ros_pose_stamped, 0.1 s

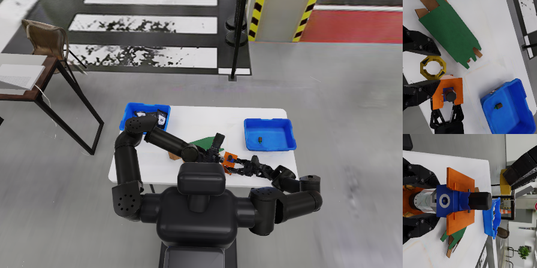R 368 -157 74, 31 89 -33, 94 -33 -1, 44. L 354 -81 209, 46 -18 -87, -38 -92 -1, 47. Camera -150 -28 1323, 50 3 -86, 5 -100 -1
right_pose: {position: {x: 0.3680, y: -0.1569, z: 0.0743}, orientation: {x: -0.666, y: -0.471, z: -0.470, w: 0.337}}
right_gripper: {position: 0.0438}
left_pose: {position: {x: 0.3539, y: -0.0811, z: 0.2090}, orientation: {x: 0.948, y: -0.188, z: 0.252, w: 0.046}}
left_gripper: {position: 0.0474}

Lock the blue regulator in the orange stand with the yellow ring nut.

right_pose: {position: {x: 0.3681, y: -0.1571, z: 0.0743}, orientation: {x: -0.666, y: -0.471, z: -0.470, w: 0.337}}
right_gripper: {position: 0.0000}
left_pose: {position: {x: 0.3592, y: -0.1140, z: 0.2245}, orientation: {x: 0.950, y: -0.180, z: 0.253, w: 0.044}}
left_gripper: {position: 0.0037}
